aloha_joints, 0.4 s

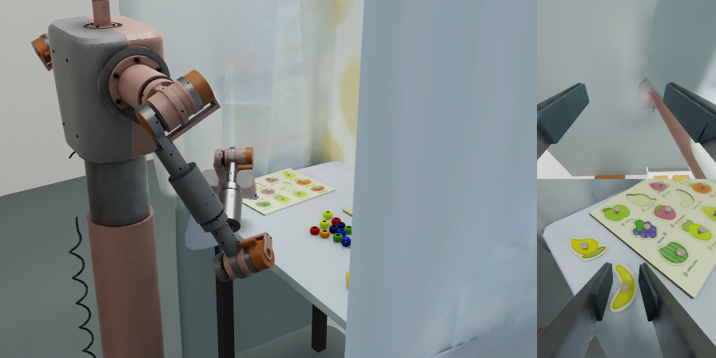R joints 116 -77 -137 -110 26 72 6, 341 -15 40, 45 55 -71, 77 -64 -1, 27. L joints -114 -86 102 -109 -12 133 -20, 446 414 90, -3 0 -100, 3 -100 0, 78. Camera -524 -1581 860, 49 78 -39, 85 -53 0
[-1.985, -1.498, 1.786, -1.904, -0.212, 2.313, -0.342, 1.00, 2.022, -1.350, -2.393, -1.923, 0.452, 1.255, 0.107, 0.35]

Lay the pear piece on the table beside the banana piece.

[-1.985, -1.498, 1.786, -1.904, -0.212, 2.313, -0.342, 1.00, 2.143, -1.424, -2.372, -1.787, 0.519, 1.265, 0.051, 0.36]
